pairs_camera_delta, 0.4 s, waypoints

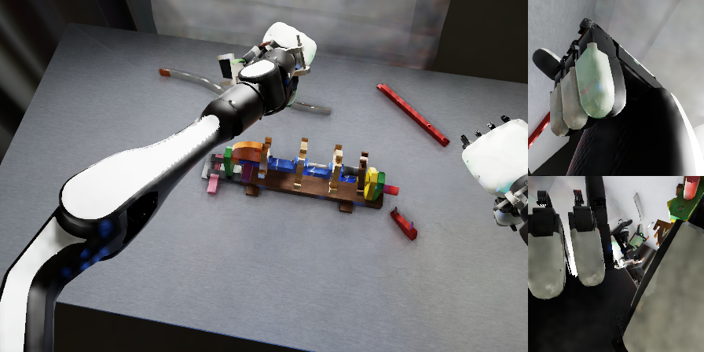R 360 5 665, -5 25 97, 25 94 -23, 89, tips 35 133 69, 38 19 82, 24 77 -1, 40 74 -13, 55 71 -26. L 41 -172 833, 18 45 88, 29 -88 39, 28, tips 20 -98 83, 22 -46 88, 15 -74 14, 32 -73 3, 49 -72 -7. Camera 750, 0 -40 -92

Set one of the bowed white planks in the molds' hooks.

R: position x=+1 y=+0 z=+0 rotation rx=+0.1 ry=+0.1 rz=+0.0 grip=+5 ring ring_x=+0 ring_y=+0 ring_z=+0 | L: position x=+7 y=+17 z=+41 rotation rx=+0.5 ry=+0.4 rz=+0.8 grip=-3 thumb thumb_x=+0 thumb_y=-1 thumb_z=+0 index index_x=+0 index_y=+1 index_z=+0 ring ring_x=+0 ring_y=+0 ring_z=+0
